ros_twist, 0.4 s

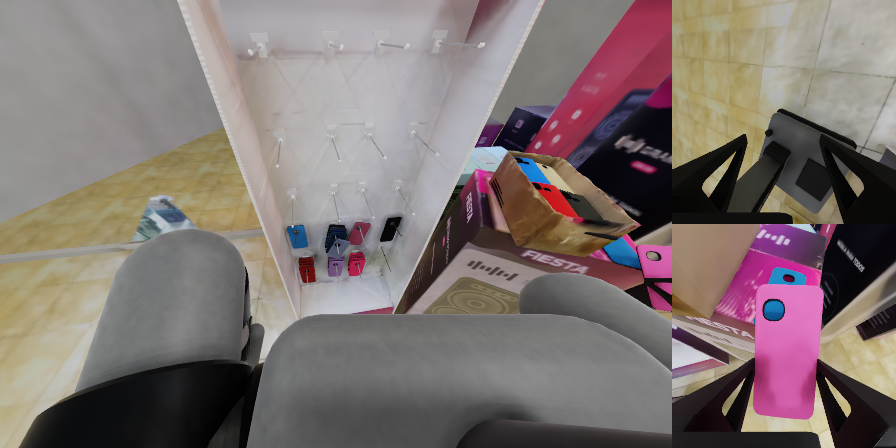R 271 -737 22, 76 -20 -62, -16 -98 12, 72. L -21 356 -422, -46 15 -87, 86 31 -41, 89. Base. Camera 64 60 446, 69 0 -72, 0 -100 0

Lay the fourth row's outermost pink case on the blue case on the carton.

right_twist: {linear: {x: 0.109, y: -0.034, z: 0.039}, angular: {x: 0.19, y: 0.20, z: -0.13}}
right_gripper: {position: 0.066}
left_twist: {linear: {x: 0.000, y: 0.000, z: 0.000}, angular: {x: 0.00, y: 0.00, z: 0.00}}
left_gripper: {position: 0.089}
cmd_vel: {linear: {x: 0.000, y: 0.000}, angular: {z: 0.003}}
